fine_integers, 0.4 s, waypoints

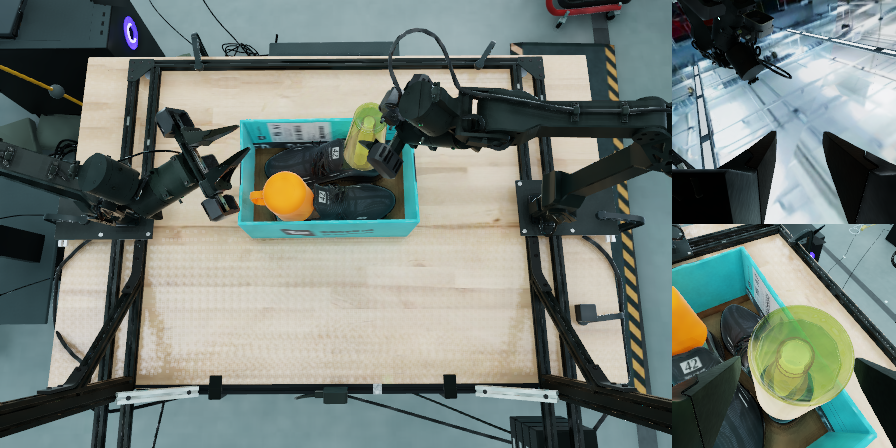R 109 -76 231, 38 63 -68, 87 -49 3, 79. L 19 141 372, 37 -86 35, 85 47 24, 33. Camera -244 -4 981, 22 0 -98, -1 -100 0
10878,-7551,23135,-22179,-13084,-9855,7925,1913,14144,37205,8140,9521,-7871,3306

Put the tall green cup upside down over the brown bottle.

8570,-11403,27803,-22180,-12919,-9891,7956,1908,14144,37217,8153,9528,-7872,3376
